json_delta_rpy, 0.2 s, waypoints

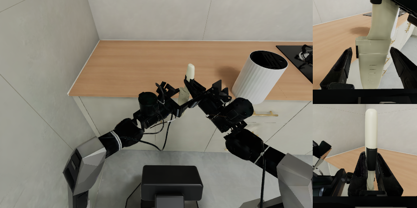R 344 -87 411, 76 57 31, 61 -80 -1, 16. L 354 -84 331, 61 -79 0, -79 -61 0, 69. Camera -64 20 753, 66 1 -75, 0 -100 -1

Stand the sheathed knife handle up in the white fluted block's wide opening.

{"right": {"position": {"x": 0.9, "y": -2.1, "z": 1.6}, "rotation": {"roll": 0.5, "pitch": -0.6, "yaw": -0.4}, "grip": 0.00}, "left": {"position": {"x": 0.2, "y": 0.1, "z": -0.2}, "grip": 0.66}}
